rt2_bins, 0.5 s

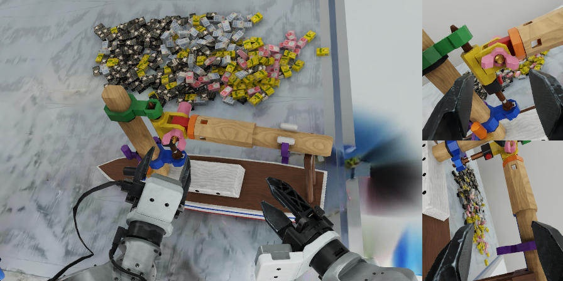R 273 -123 162, 72 70 1, 23 -26 94, 49. L 311 24 200, 100 -9 2, -7 -87 -49, 46. Camera 0 -198 717, 53 25 -81, 14 -97 -21

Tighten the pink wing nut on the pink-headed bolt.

0 128 128 128 128 128 128 99 115 149 131 100 145 104 109
